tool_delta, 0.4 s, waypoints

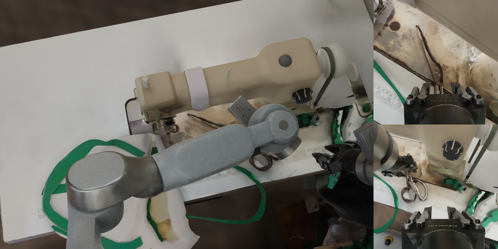R 309 1029 300, -24 88 40, 87 0 50, 33. L 140 1144 378, -10 95 28, 72 -13 69, 44. Camera 1162, 0 94 34, 100 0 0

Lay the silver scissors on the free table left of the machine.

R500500500500500500501 L500497500500500500488
